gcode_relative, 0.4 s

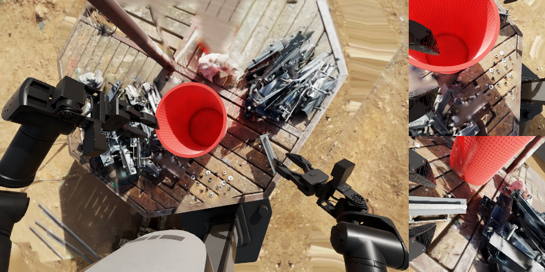R 180 -360 87, 67 46 -59, 9 -83 -55, 59. L 368 37 284, -31 -23 -92, -17 97 -19, 51. Camera 242 -267 850, 11 22 -97, -22 -94 -25

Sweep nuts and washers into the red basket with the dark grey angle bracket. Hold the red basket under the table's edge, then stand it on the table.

T1 G91 G1 X0.4 Y2.9 Z-4.4 A-0.1 B0.2 C-0.1 S58.2
T2 G91 G1 X-2.2 Y-1.7 Z-5.6 A-0.1 B0.0 C0.0 S50.2
